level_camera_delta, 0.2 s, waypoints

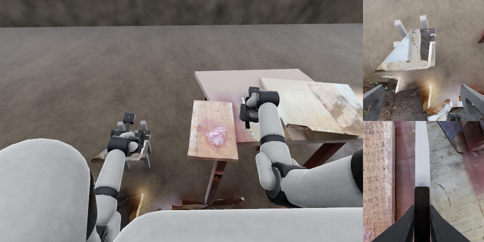R 302 567 580, 8 83 55, 99 0 -14, 17. L -226 632 513, -12 69 72, 99 17 0, 89. Base. Camera 629, 1 72 70, 100 -1 0

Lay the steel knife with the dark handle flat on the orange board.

R477503506499492500483 L500500500500500500500 B500500500
